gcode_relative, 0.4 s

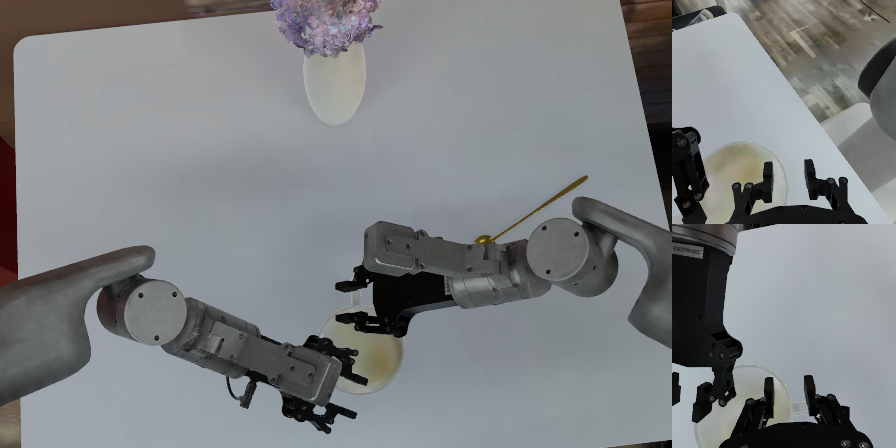R 306 -10 98, 2 80 -60, 99 -10 -9, 28. L 208 6 92, -35 -73 -59, -90 44 0, 30. Camera 165 22 1010, 24 -3 -97, -11 -99 0

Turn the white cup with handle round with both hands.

T1 G91 G1 X-5.2 Y-19.3 Z0.4 A0.2 B0.1 C-26.2 S29.7
T2 G91 G1 X12.2 Y16.0 Z-0.1 A-0.3 B-0.2 C-26.1 S29.5
